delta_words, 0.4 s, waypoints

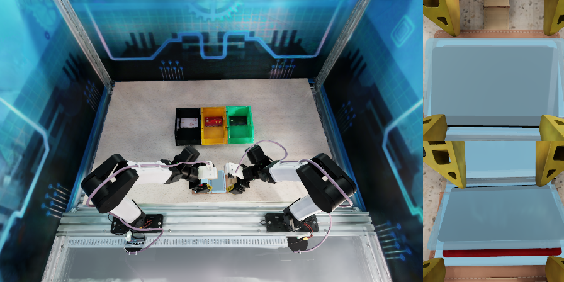R 59 922 336, -78 62 -4, -3 3 100, 65. L -19 922 339, 68 73 2, 3 1 -100, 60. Camera 942, -1 86 50, 100 1 0

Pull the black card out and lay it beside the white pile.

R left 4 up 2 away 5 tipaway 1 close 1 L left 6 down 14 near 7 tipnear 1 tipleft 2 close 1
